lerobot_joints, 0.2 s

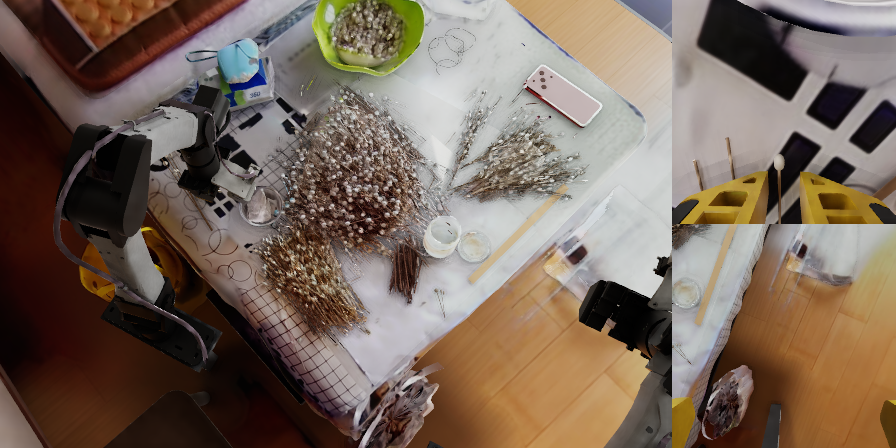R joints -12 78 97 -84 -5 -11, 274 -353 309, 43 1 -90, 0 -100 -1, 94. L joints 12 103 57 -46 0 94, 278 369 13, -3 -1 -100, -99 -13 3, 14. Camera -59 -77 1088, 33 17 -93, 45 -89 0
{"right_j1.pos": -11.7, "right_j2.pos": 77.7, "right_j3.pos": 96.8, "right_j4.pos": -84.4, "right_j5.pos": -5.1, "right_j6.pos": -10.5, "right_grip.pos": 100, "left_j1.pos": 11.8, "left_j2.pos": 102.7, "left_j3.pos": 56.6, "left_j4.pos": -46.0, "left_j5.pos": 0.3, "left_j6.pos": 94.1, "left_grip.pos": 15}

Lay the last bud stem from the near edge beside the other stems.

{"right_j1.pos": -11.7, "right_j2.pos": 77.7, "right_j3.pos": 96.8, "right_j4.pos": -84.4, "right_j5.pos": -5.1, "right_j6.pos": -10.5, "right_grip.pos": 100, "left_j1.pos": 9.8, "left_j2.pos": 95.6, "left_j3.pos": 59.9, "left_j4.pos": -53.1, "left_j5.pos": 0.4, "left_j6.pos": 88.3, "left_grip.pos": 17}
